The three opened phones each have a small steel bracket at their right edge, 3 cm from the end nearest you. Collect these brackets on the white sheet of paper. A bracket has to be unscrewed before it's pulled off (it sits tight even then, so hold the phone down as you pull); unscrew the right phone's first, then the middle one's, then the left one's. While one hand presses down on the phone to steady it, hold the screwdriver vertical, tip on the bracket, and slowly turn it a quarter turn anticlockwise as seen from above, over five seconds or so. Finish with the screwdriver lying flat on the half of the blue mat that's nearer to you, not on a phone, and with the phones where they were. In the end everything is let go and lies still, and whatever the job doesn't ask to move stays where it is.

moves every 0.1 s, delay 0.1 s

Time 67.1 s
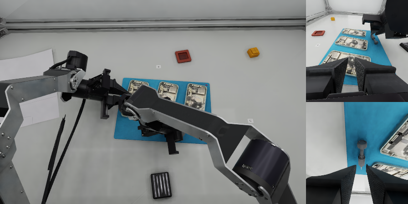C565 R524650294550586507488499599025 L481649320585552507507504400018

R512486515489508513500
R513490517489508514500
R513493516490507516500
R513493516491507517500
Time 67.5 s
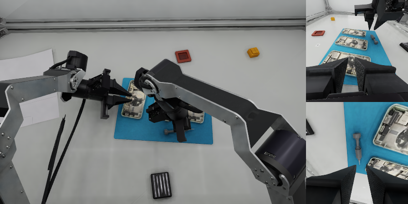C565 R528647299533593487495515599025 L481649320585552507507504400018

R513494516493507517500
R512495518494506518500
R512496518496505519495
R512497519497506519495
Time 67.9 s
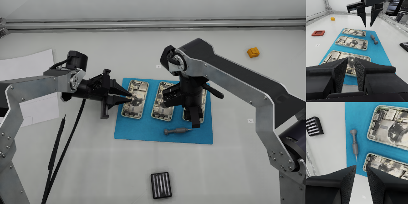C565 R531645304509596475496526597024 L481649320585552507507504400018

R513498517499505519500
R514499517500504519500
R512499513501504516500 L512496496498500504500
R510499511502503513500 L524493493497500507500
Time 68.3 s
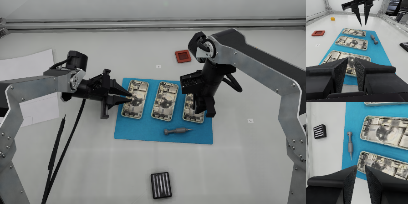C565 R535645309483595473495527596021 L482649320584554508508502400018

R508500509502502511500 L534489490498502508500
R507500509502502511500 L533491491498501508500
R507500510503502511500 L531494492498499508500
R508500510504502511500 L532496491498499507500
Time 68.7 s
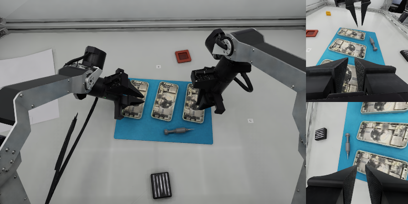C565 R537645312469592475492524597021 L495646316577564505508498400018

R508500509504501511500 L533498491499499507500
R508500508504501510500 L533498493501498506500
R508501509504501510500 L533498493501497505500
R507501509505501510500 L533498493501497505500
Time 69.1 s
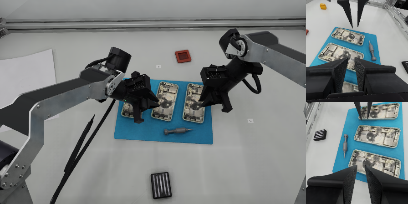C565 R539646315456587479490518598021 L507646313571571506512496401018

R507502509505501510500 L533500492502496505500
R507502508505501510500 L534501492502496504500
R507502509506501510500 L534503491502496503500
R508503508506501510500 L533505493502495502500
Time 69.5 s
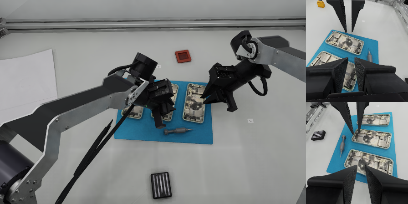C565 R541647319444581485488511599021 L520646310566575512519499402018

R506502505504501506500 L520506495501497501500
R505503504504501505500 L517512495500497501500
R503503505505500505500 L516515496500495502500
R504503505504500505500 L520516493500497502500
